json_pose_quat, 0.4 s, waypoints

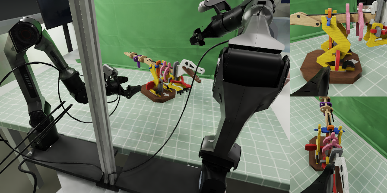R 321 -209 360, 68 51 -52, 70 -67 25, 99. L 270 58 150, 81 -58 -10, -58 -81 0, 98. Camera -390 -207 531, 81 25 -54, 29 -96 0
{"right": {"position": [0.321, -0.209, 0.360], "rotation": [0.086, -0.778, -0.395, -0.481], "gripper": 0.099}, "left": {"position": [0.270, 0.058, 0.150], "rotation": [0.206, 0.707, -0.227, 0.637], "gripper": 0.098}}

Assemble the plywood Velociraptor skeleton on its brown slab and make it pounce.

{"right": {"position": [0.321, -0.209, 0.366], "rotation": [0.090, -0.776, -0.392, -0.486], "gripper": 0.100}, "left": {"rotation": [0.206, 0.708, -0.227, 0.637], "gripper": 0.100}}
